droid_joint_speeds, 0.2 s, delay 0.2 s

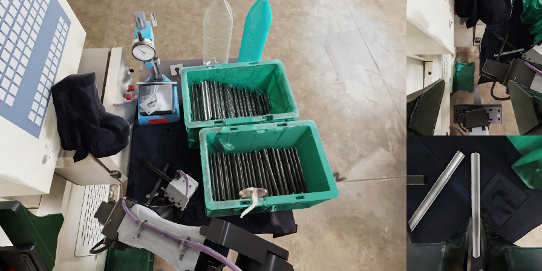R joints 66 124 86 -67 36 111, 208 59 18, 44 -43 -78, -66 -75 4, 10. L joints 8 48 93 -81 7 5, 155 234 369, 81 -1 -59, -1 -100 0, 87. Camera 107 -10 706, 43 -2 -90, -5 -100 0

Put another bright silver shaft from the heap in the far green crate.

[0.01, -0.32, -0.13, 0.04, 0.00, 0.01, 1.00, 0.00, 0.00, 0.00, 0.00, 0.00, 0.00, 0.00]
